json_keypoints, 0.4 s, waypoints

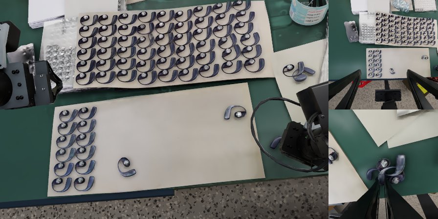R 193 -181 24, 21 21 -95, -43 -86 -29, 14. L 271 292 311, 47 -2 -88, -1 -100 2, 98. Camera 7 -22 732, 41 16 -90, -4 -98 -20
{"right": {"points": [167.9, -206.3, 138.3, 200.4, -166.2, 28.6, 186.1, -195.1, 19.0]}, "left": {"points": [214.5, 293.8, 416.9, 270.1, 232.5, 311.8, 270.9, 350.7, 309.7]}}

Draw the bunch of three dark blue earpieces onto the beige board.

{"right": {"points": [176.3, -214.4, 147.1, 190.3, -167.4, 36.6, 178.8, -193.5, 28.1]}, "left": {"points": [214.3, 293.8, 417.0, 269.9, 232.5, 311.9, 270.7, 350.6, 309.8]}}
